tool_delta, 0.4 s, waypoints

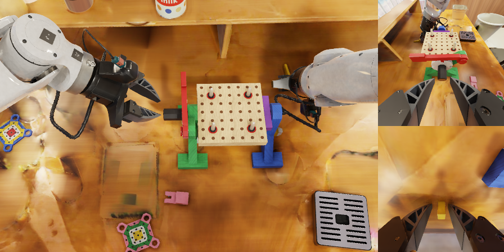R 268 764 482, -3 86 51, -100 1 -8, 35. L -70 621 328, 69 72 1, 2 -1 -100, 43. Camera 784, 0 91 42, 100 0 0

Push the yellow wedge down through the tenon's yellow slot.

R500502501498501500499 L500500500501501501501
